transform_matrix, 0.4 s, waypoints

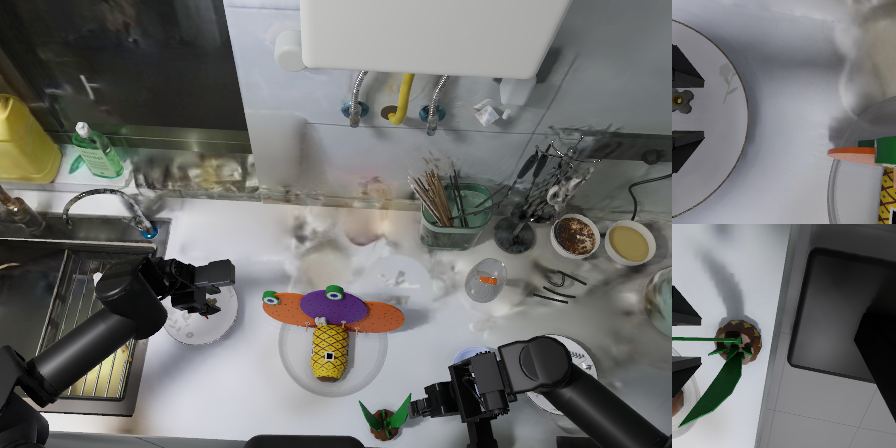R 231 -206 124, -8 42 -90, -19 88 43, 24. L 451 239 60, 9 -33 -94, -99 -13 -5, 34. Camera 52 -26 1252, 45 0 -89, 5 -100 2
right matrix: -0.978 -0.192 -0.081 0.231 -0.209 0.884 0.418 -0.206 -0.009 0.426 -0.905 0.124; gripper: 0.024
left matrix: 0.104 -0.990 0.091 0.451 -0.936 -0.128 -0.327 0.239 0.336 -0.051 -0.941 0.060; gripper: 0.034

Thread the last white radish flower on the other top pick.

right matrix: -0.978 -0.192 -0.080 0.231 -0.208 0.884 0.418 -0.206 -0.010 0.425 -0.905 0.124
left matrix: 0.160 -0.985 0.070 0.462 -0.916 -0.175 -0.360 0.249 0.367 -0.007 -0.930 0.058; gripper: 0.035
